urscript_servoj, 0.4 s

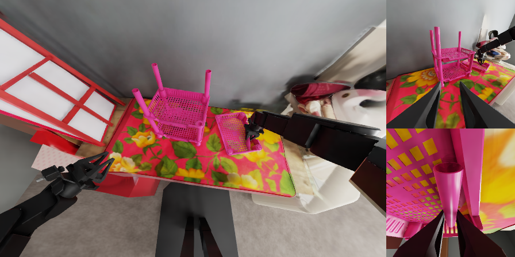R joints -46 32 82 -45 -90 -21 70, 521 -332 30, -33 6 -94, -18 -98 0, 22. L joints -44 -36 27 104 28 -48 22, 327 336 280, 79 -61 -5, -61 -79 0, 36. Torso joints 14. Base. Camera 218 27 671, 51 0 -86, 0 -100 0
servoj([-0.8098, 0.5631, 1.4363, -0.7934, -1.5758, -0.3643, 1.2144]) # right
rq_move(199) # right
servoj([-0.7726, -0.6350, 0.4767, 1.8094, 0.4802, -0.8378, 0.3782]) # left
rq_move(163) # left
set_torso([0.014])
set_base([0.000, 0.000, 0.0000])

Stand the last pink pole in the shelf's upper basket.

servoj([-0.8169, 0.5741, 1.4298, -0.8501, -1.5764, -0.4214, 1.2601]) # right
rq_move(255) # right
rq_move(164) # left
